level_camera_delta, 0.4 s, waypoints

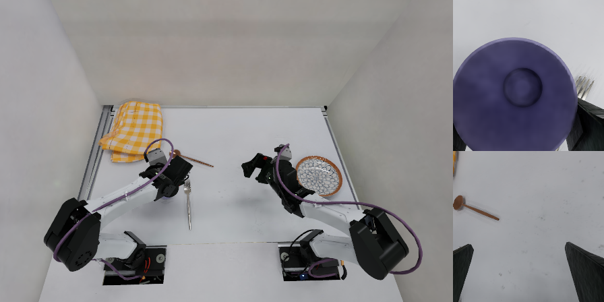R 127 821 499, -36 34 87, 83 54 13, 96. L -224 855 444, -39 67 63, 86 3 51, 82. Camera 950, 2 82 57, 100 -2 0

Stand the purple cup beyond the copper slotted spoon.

R500500500 L502482506504499499473
